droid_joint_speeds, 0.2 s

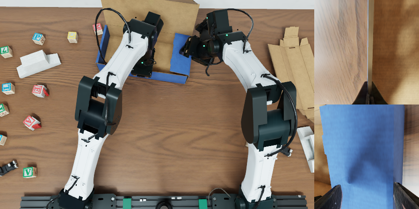R joints 12 127 99 -36 -24 29, 502 -87 89, 32 45 -83, -13 -85 -51, 53. L joints -24 142 127 -74 -1 -104, 448 67 57, 1 0 -100, 99 -15 1, 2. Camera 40 41 903, 32 -2 -95, 0 -100 2

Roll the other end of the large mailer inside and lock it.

[0.23, 0.27, 0.51, -0.57, 0.74, -0.01, 0.47, 0.00, 0.00, 0.00, 0.00, 0.00, 0.00, 1.00]
